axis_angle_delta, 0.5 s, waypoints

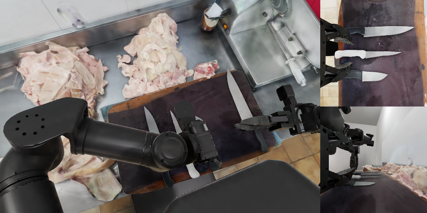R 232 -244 159, 23 97 0, 3 -1 -100, 55. L 206 -59 89, 1 -1 -100, -3 -100 0, 56. Camera 169 56 807, 31 -10 -95, -31 -95 0

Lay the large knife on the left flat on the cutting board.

right position: -1.8 0.5 -1.3; rotation: -0.86 -0.35 -0.36 26.3; gripper: 5.5
left position: 0.0 0.0 0.0; gripper: 5.6
